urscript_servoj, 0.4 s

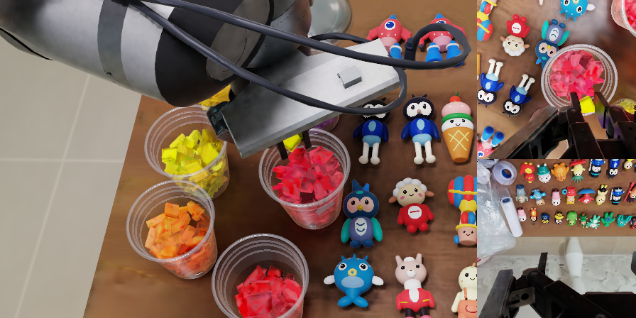R joints -2 -64 -8 -160 -5 126 -6, 346 -365 401, 48 -2 -88, 0 100 -2, 88. L joints 3 -2 -27 -147 -1 145 -53, 411 126 126, 0 0 -100, -51 86 0, 22. Camera 9 -16 754, 50 25 -83, 14 -97 -21
servoj([-0.0425, -1.1158, -0.1373, -2.7882, -0.0888, 2.1910, -0.1106]) # right
rq_move(1) # right
servoj([0.0572, -0.0386, -0.4633, -2.5603, -0.0237, 2.5340, -0.9287]) # left
rq_move(192) # left

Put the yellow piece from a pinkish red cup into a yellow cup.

rq_move(0) # right
servoj([0.0586, -0.0514, -0.4649, -2.5583, -0.0282, 2.5238, -0.9243]) # left
rq_move(255) # left
